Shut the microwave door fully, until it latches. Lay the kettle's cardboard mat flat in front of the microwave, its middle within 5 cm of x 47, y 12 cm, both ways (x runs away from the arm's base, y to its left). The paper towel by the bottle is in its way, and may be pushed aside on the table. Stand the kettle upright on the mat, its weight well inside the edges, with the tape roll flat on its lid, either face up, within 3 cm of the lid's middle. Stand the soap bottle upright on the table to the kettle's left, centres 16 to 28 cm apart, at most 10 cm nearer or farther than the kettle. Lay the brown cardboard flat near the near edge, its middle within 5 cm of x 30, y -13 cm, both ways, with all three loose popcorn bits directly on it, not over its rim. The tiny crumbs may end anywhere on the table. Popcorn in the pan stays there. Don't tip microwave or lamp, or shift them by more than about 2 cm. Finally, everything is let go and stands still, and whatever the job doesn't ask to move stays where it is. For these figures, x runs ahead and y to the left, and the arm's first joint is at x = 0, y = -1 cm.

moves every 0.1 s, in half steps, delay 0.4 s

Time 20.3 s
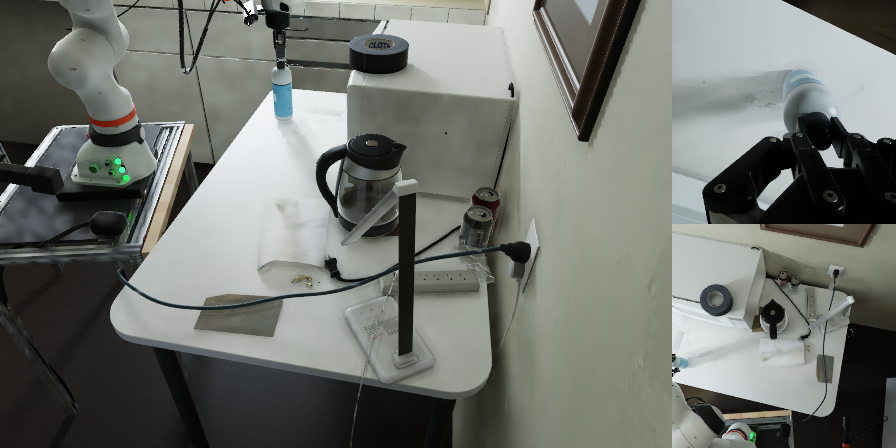C540 R453655628498600501484499599028e383533549

R502498508
R502498506
R502498506
R502498506
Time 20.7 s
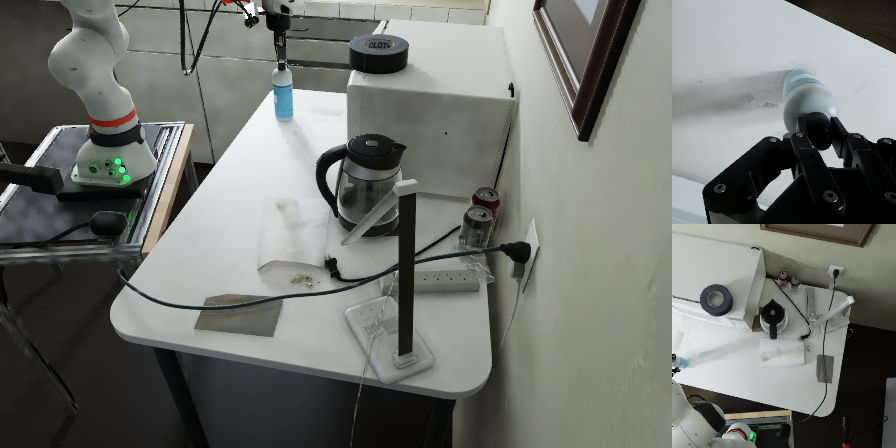C540 R453656629498600501485499599028e384534549

R502498506
R502498506
R502498506
R502498504
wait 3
R500498500500500500540
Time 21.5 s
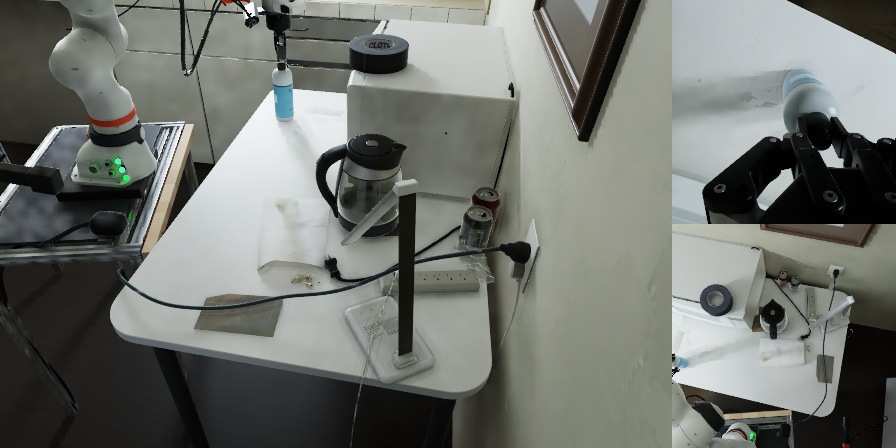C540 R453656630498600501484499599028e384534550

R498500500500500500540
R498470500500500500540
R496442498500500500533
R496406470498500502524
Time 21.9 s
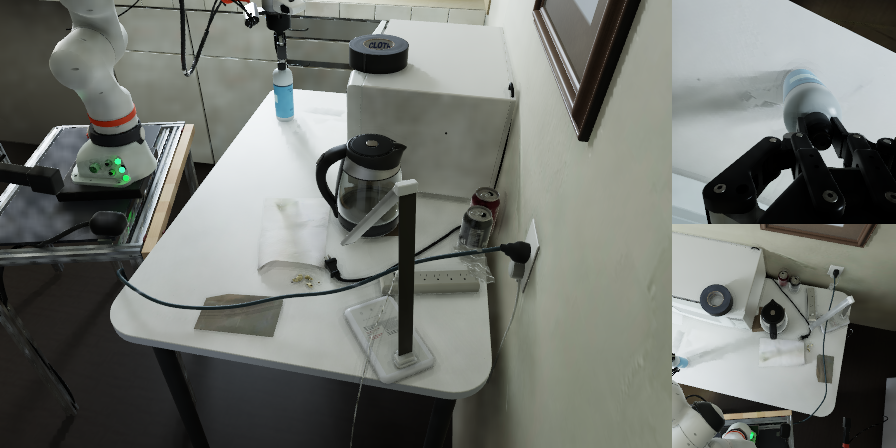C540 R453656630499600501484499599028e384534550

R493376440496500504515
R497394386496500504505
R502422346
R502462316496502502500
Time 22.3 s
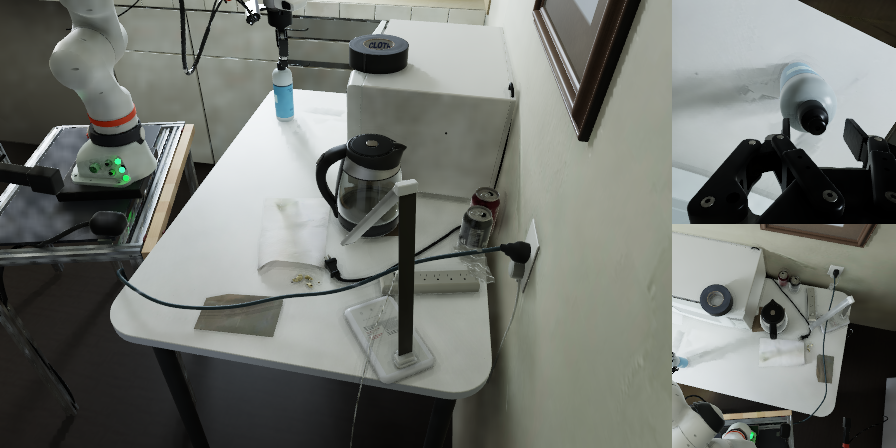C540 R455652631500600502485498599059e382533550

R498490300496502502500
R494502296496504504500
R492504300496504504500
R492502306
